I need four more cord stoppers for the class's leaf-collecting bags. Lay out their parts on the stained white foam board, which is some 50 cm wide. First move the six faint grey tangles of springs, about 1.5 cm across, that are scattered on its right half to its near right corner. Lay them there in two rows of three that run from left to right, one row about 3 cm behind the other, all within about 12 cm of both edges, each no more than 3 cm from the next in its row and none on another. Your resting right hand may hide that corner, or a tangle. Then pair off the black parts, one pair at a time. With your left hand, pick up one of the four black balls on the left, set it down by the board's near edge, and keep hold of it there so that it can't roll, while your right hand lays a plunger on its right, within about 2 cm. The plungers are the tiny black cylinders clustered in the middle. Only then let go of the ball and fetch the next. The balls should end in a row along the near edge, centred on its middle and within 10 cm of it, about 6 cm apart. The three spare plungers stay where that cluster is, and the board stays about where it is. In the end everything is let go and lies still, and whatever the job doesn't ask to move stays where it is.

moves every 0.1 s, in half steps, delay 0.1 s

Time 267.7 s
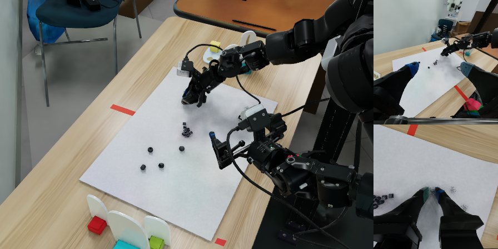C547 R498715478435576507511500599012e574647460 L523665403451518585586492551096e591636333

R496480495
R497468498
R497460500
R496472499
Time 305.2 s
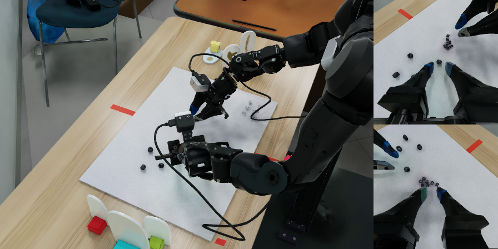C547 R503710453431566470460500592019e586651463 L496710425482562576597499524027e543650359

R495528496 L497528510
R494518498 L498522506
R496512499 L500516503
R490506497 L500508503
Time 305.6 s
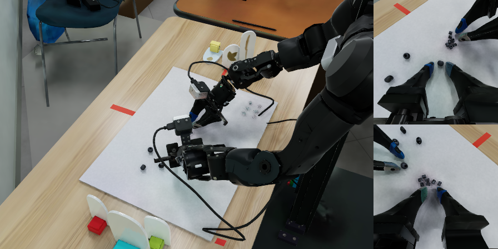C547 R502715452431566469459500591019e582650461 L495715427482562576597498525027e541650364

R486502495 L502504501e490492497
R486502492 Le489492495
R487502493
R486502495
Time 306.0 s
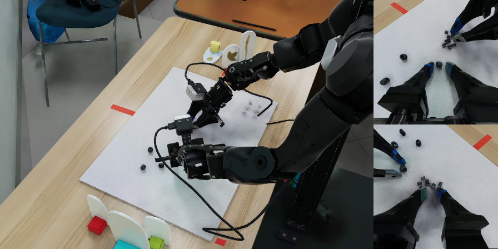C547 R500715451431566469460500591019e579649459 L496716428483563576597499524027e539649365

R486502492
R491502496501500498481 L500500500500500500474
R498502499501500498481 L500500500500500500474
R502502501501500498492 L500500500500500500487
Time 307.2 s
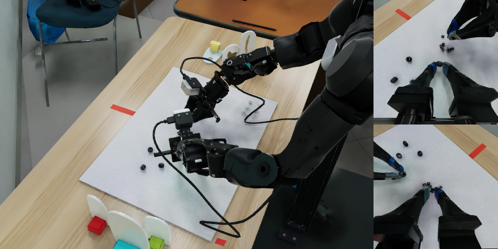C547 R497709450431566470460501592009e580649461 L495710428482563576597499524014e540649360

L506502499
hold
hold
hold
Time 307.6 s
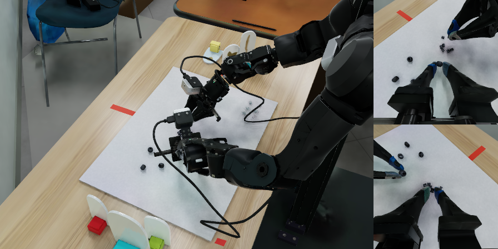C547 R497709450432566469459500591009e581649462 L495709427482563576597499524014e539648358

R517500487500490500492 L517500483500512500490
R532496473500480500492 L535498466500522500490
R557496452498472499492 L557500438499530502490
R572494438498466499492 L579502424498538499490
R582492428500464500492 L584504418497540498490
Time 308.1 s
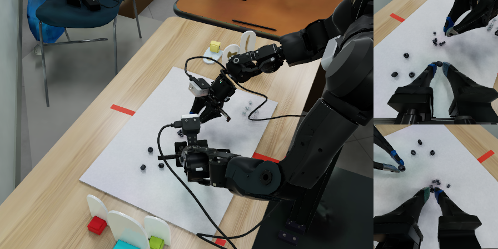C547 R504707444436566460447500585009e586650465 L502708419494562578600500508014e539645351

R584490428500466500492 L578500423498538499490e497458443
R584488425498464499492 L572504438498538499490e488462462
R585490426498464499492e535490523 L564514445497538500490
R570496427499466502492e517492517 L542520476500530500490
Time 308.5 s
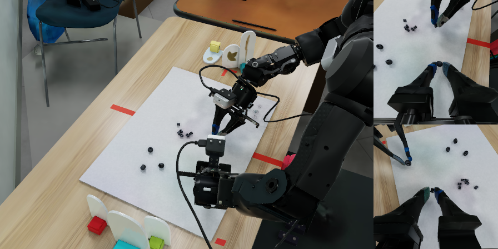C547 R520705430448566446427500569009e596650468 L517709405516562577598500480014e539638341

R558504426500468500492 L531534491498524499490
R524512436500480500492 L515530503498512499490
R498518442497488500492 L505522506
R488518462 L501512506
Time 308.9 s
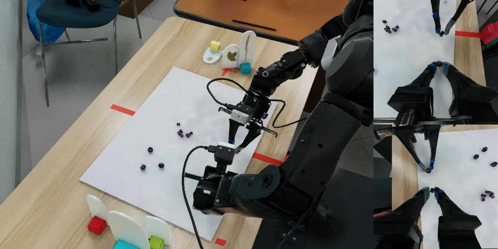C547 R529707415460566437416500554009e596650468 L523714404526562574595499467014e538639343

R487516481e472500495 L502506501
R490506493e480496503
R495502496
hold
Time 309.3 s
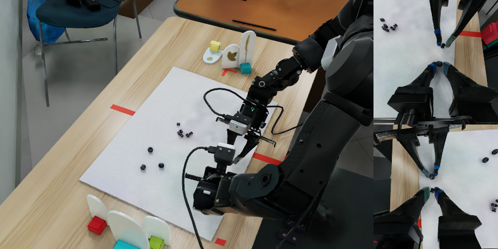C547 R528710413461567437415500553009e593651466 L523715404526562574595498467014e538640344

R497498498
R497498498
R496498499
R497498498
R497498498
R497498498
R497498498
R497498498
hold
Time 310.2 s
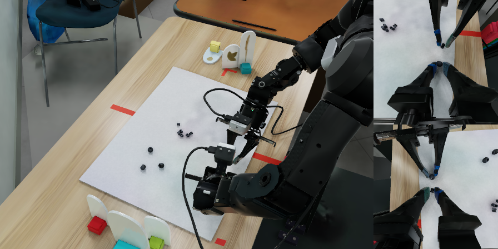C547 R528710413460567437415500553009e592651466 L523715404527562573594499467014e538640344

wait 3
R494506491500500500508 L500504500500500500508
R488514482 L500510500
R488518479 L500510500
R492520484 L500508500
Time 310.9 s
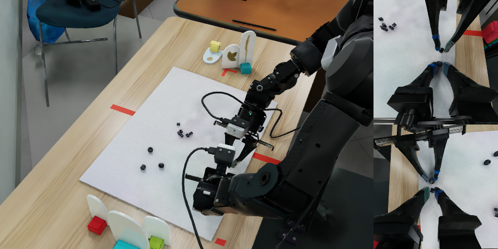C547 R526711410460566436415500553009e590652463 L523716404527562574594499467014e538641345

R493520493 L500506500
R495518494
R497514493
R500508490
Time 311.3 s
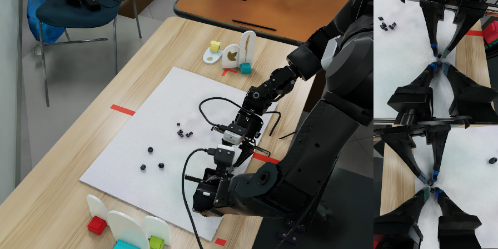C547 R524715410460567437416500554009e588652461 L523716404527562574594499467014e538641346

R501504491498498499514
R503502490500498500510
R501500488500500500506
R505500486
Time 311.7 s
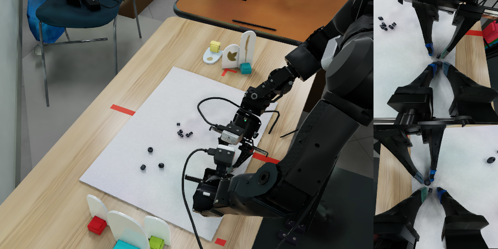C547 R523715410459566437416499554019e587652460 L523716404527562574594498467014e538641346

R507500487
R507500487
R508496489
R507492490
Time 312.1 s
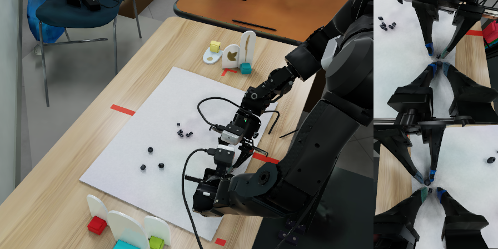C547 R523715410459567438416499554019e587652461 L523716404527562574594498467014e538641346

R511488495 L499500502
R512484501
R513484502 L502500501500500500514
R511486505 L500498500500500500512
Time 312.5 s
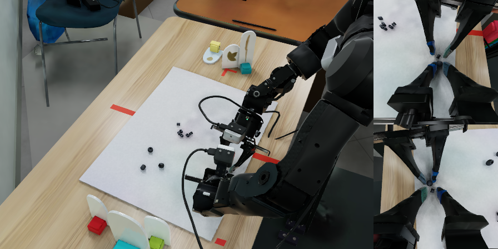C547 R524712409459566437415499553019e588652462 L523716404526562574594499467019e538641346

R509492509 L501496498500500500506
R507496507 L500494497
R508500503 L501490496
R506502502 L501484496
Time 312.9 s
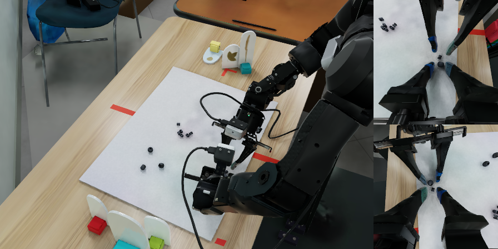C547 R525711410459566437415499553019e590651463 L523716405526563573594500466025e538641346

R506502502 L499488494
R505502504 L498492496
R506502502 L498494496
R504502501 L498494496
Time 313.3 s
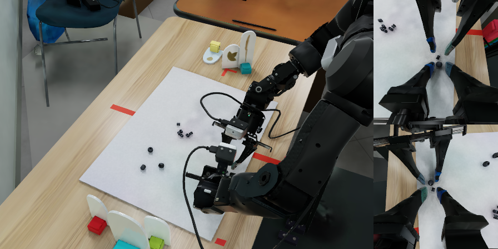C547 R525711410459566437415499553019e590651463 L523715404526563573594500466025e538640345

R504502501 L498494496
R503502502 L498494496
R503502502 L498494496
R503502502 L498496499
R504502501
R504502501
R503502502
R503502502
R503502502
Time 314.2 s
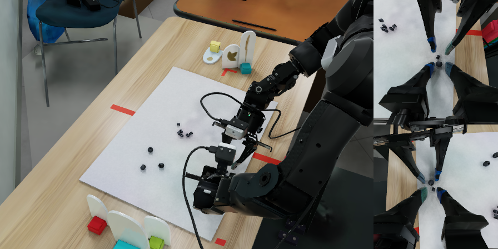C547 R525711410459566437415499553019e590651464 L523715404526563573594500466025e538640344

R503502502
R503502502
R503502502
R505488516500502500500 L492482494500496500500
R508474530500506500500 L485464487500490500500
R487474559500518500500 L450460504500470500500
R465478579500528500500 L424466527500452500500
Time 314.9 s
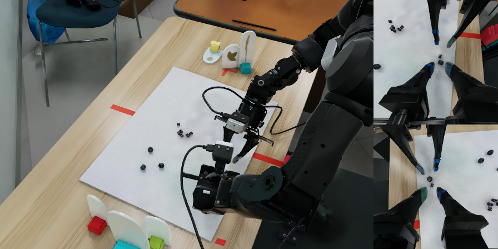C547 R526708415458566438417500556019e593650467 L520710402521563575597499474025e539638341

R450486597502532501500 L406478548502446501500
R441492603502534501500 L403488556502444501500e488516531
R437496608502536501500 L400492563502442501500e484520543
R436494609502536501500 L395494557499442502500
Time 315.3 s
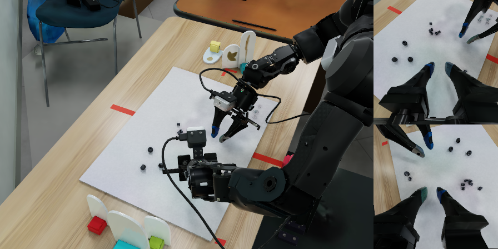C547 R517706433446566448432501573019e593649470 L501706411490563577599498514025e539640344

R443498597502536501500 L409496555502442501500
R445498586502536501500 L413494548500442503500
R456504562500534500500 L433504538500442500500
R458508548502534501500 L445508532502442501500
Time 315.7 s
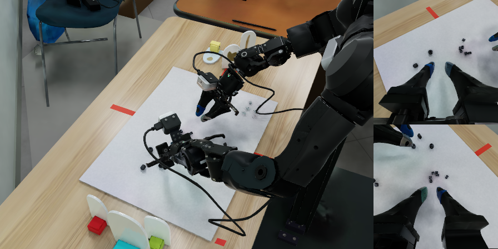C547 R506706453433567467455500590019e589648470 L483706422455563563581499558025e538646356

R470516521500524500500 L468516521500458500500
R480518503500514500500 L482518514500474500500
R490510497500506500500 L490510503500488500500
R493500500 L494502498
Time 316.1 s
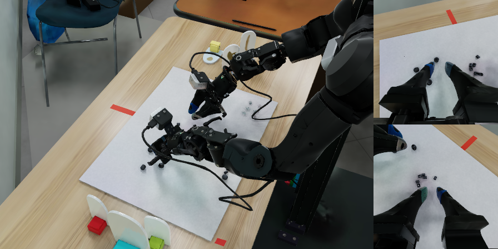C547 R503709455430567475467501594019e586649467 L479710425443563552567499574025e539649364

R494496501 L496498502
R494496501
R494498501
R496498499
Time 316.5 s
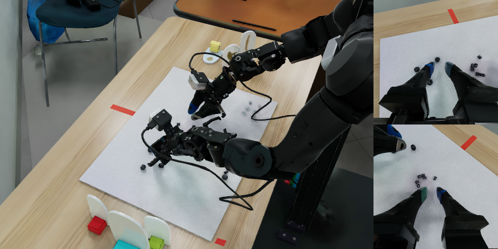C547 R502709456430567475467501594019e586649467 L479710425443563552567499574025e539649365

R496498499
R497496498
R496496499
hold
hold
hold
R497498500
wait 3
R484504495499506502500 L490512503
R467510494499514502500 L481524509
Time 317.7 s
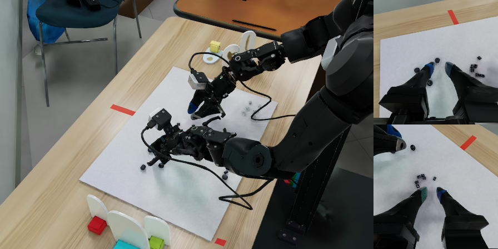C547 R501710456429567476469500595019e584649465 L477710425442563552566499575025e538649367

R461516492500518500500 L481528509
R464520496501520498500 L484528505
R476522500501518498500 L492522501
R483522500500514500500 L496518499
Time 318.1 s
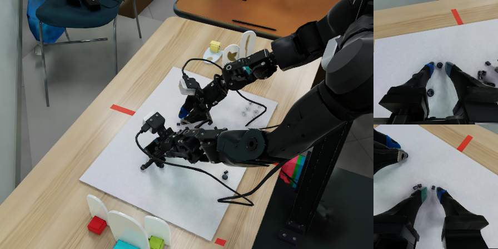C547 R494713454427566485481501598019e577649459 L474715427442563552565498576025e537648375

R492520504501508498500 L498510499
R496516505 L501504498
R498508503501500498481 L503500500498502499475
R502504501501500498481 L501502498498502499475
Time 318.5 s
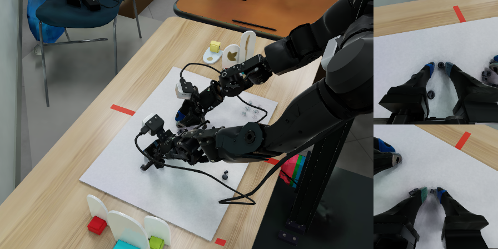C547 R492715455426566489485500599013e573648456 L474716427442563552565498576019e536647378

R502502497500500500494 L502502501500502500487
R503502500500500500494 L501502498499500502487
R503502500500498500494 L501502498499500502487
R503492500 L503492500
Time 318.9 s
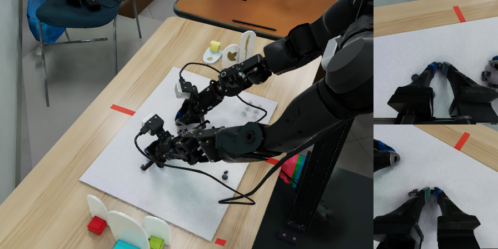C547 R492715455426566489485500599007e573647456 L473716427442563551565498576014e536647377

R503484500 L502482501
R503472500 L502470501
R503466502 L502464497
R502476501 L504476501
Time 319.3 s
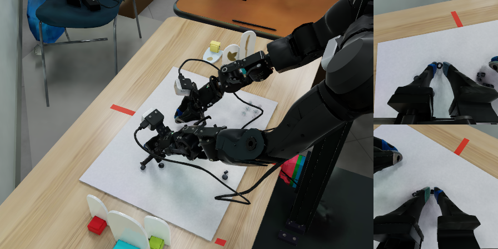C547 R492711454426566488483499599007e576648458 L473711427441563551566500575014e536647373

R501492498 L503492502
R507506500 L504504498
R506506502 L502504497
R506506502 L502504497
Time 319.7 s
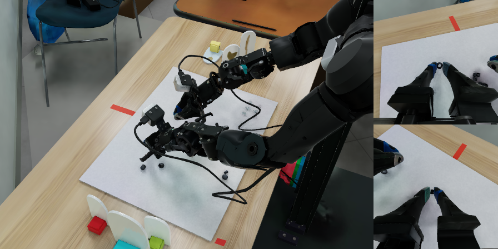C547 R491708454425565488483499599007e577649460 L473709428441562552567500575014e536648370

R506504502 L502502497
R505504504 L502502497
R505504504 L502504497
R505506504 L502504497
R505506504 L502502497
R504504501
R504504501 L504504498
R504504501 L502504497
R503504502 L502504497
R525502493500486497494 L525502493500516497490
R546500481500472497494 L545502488500532497490
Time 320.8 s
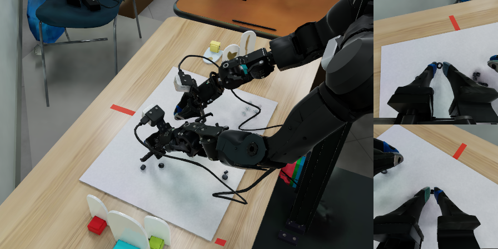C547 R492707453426565485480500598007e580649462 L475708428443562555569499573014e537647367

R577500472501460498494 L576502476498546499490
R598498457501452498494 L601502477498554499490
R608496452501450498494 L616504473498556499490
R608494450498450499494 L620500473500556500490
